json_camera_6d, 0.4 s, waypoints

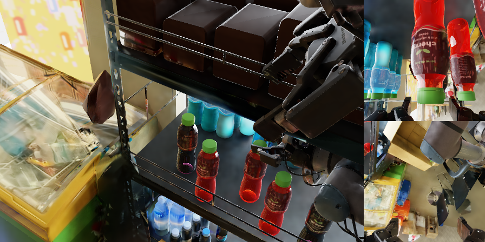R 82 -17 378, -57 51 65, -26 64 -72, 88. L 222 62 1071, -70 -16 69, -67 46 -58, 59. Camera 965, 0 -77 -63
{"right": {"position": [0.082, -0.017, 0.378], "rotation": [0.781, 0.579, 0.233, -0.258, 0.640, -0.724], "gripper": 0.088}, "left": {"position": [0.222, 0.062, 1.071], "rotation": [0.226, 0.873, 0.431, -0.675, 0.460, -0.577], "gripper": 0.059}}

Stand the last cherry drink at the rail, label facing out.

{"right": {"position": [0.083, -0.017, 0.378], "rotation": [0.783, 0.578, 0.230, -0.260, 0.639, -0.724], "gripper": 0.088}, "left": {"position": [0.220, 0.071, 1.082], "rotation": [0.223, 0.875, 0.429, -0.674, 0.456, -0.580], "gripper": 0.056}}
